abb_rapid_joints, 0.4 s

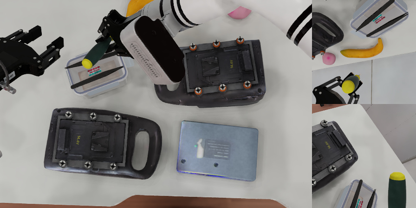R joints 75 110 -112 -39 -89 -57 63, 420 143 210, 8 70 -71, 57 55 61, 18. L joints 2 -55 121 116 127 5 341, 395 233 273, 75 -45 -49, 48 87 -6, 42. Camera 139 9 800, 27 7 -96, 2 -100 -7
T_ROB_R: MoveAbsJ [75.4,109.9,-112.3,-39.2,-88.6,-57.5,62.6], vmax, fine, tool0;
T_ROB_R: g_MoveTo 18.3;
T_ROB_L: MoveAbsJ [2.0,-54.6,120.9,116.2,127.2,5.4,341.2], vmax, fine, tool0;
T_ROB_L: g_MoveTo 42.1;

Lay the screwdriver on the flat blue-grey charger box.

T_ROB_R: MoveAbsJ [69.6,105.4,-116.4,-48.9,-90.2,-64.7,51.6], vmax, fine, tool0;
T_ROB_R: g_MoveTo 0.0;
T_ROB_L: MoveAbsJ [1.0,-50.9,123.2,114.6,120.2,1.3,334.6], vmax, fine, tool0;
T_ROB_L: g_MoveTo 41.8;
